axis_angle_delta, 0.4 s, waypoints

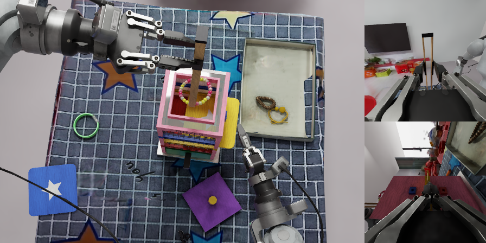R 408 -127 144, 93 38 -1, -1 0 -100, 0. L 404 -3 572, -10 -99 -11, -100 10 0, 26. Camera 137 3 1155, 27 1 -96, 4 -100 0

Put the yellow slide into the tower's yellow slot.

right position: 0.1 2.5 0.2; rotation: 0.84 -0.15 0.52 0.5
left position: 0.0 0.0 0.0; gripper: 0.0
